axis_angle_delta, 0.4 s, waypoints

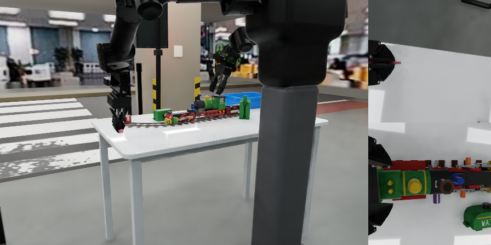R 554 -56 155, 13 34 -93, 99 5 16, 57. L 394 545 51, 27 2 -96, 12 -99 1, 4. Camera -729 828 344, 86 -46 -23, -47 -88 0

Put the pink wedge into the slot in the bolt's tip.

right position: -5.4 2.5 1.5; rotation: 0.75 -0.66 -0.04 26.0; gripper: 4.8
left position: 2.6 -14.6 5.3; rotation: -0.73 -0.33 0.59 16.8; gripper: 0.0
